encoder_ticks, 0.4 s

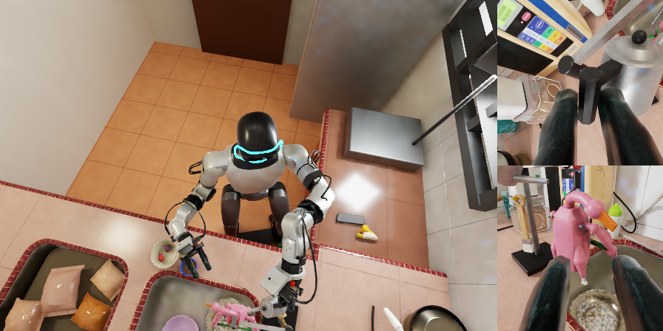R joints -9 -14 -37 -20 13 32 56, 324 -211 268, 90 44 0, 44 -90 -1, 28. L joints -112 32 -62 26 -56 72 -11, 432 28 384, 78 -16 -61, -57 -59 -57, 14. Camera 371 -66 1127, -43 5 -90, 12 99 0
1946,1887,1626,1821,2197,2414,2686,28,774,2416,1347,2344,1416,2870,1924,14

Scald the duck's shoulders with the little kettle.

1946,1887,1626,1821,2197,2414,2686,28,1047,2608,1624,2051,1216,2845,2170,0
